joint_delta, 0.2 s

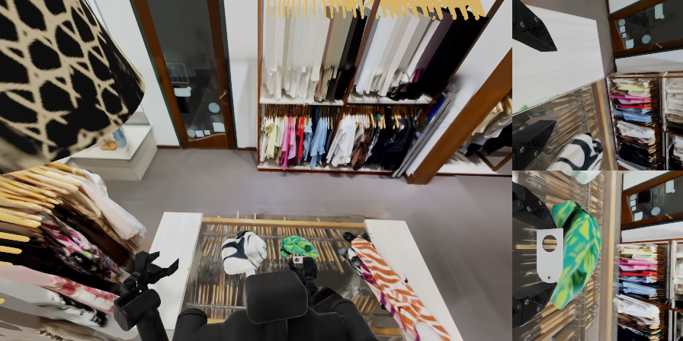R joints 34 -19 9 -142 -26 41 -32, 359 -213 34, 80 -8 -59, -8 -100 2, 83. L joints 12 16 45 -131 -12 52 -76, 382 438 143, 76 -32 -57, -38 -92 1, 103. Camera -53 44 1190, 68 -4 -73, -7 -100 -1

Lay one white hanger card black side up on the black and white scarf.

R482456449430436610532485 L500501499497500503501500
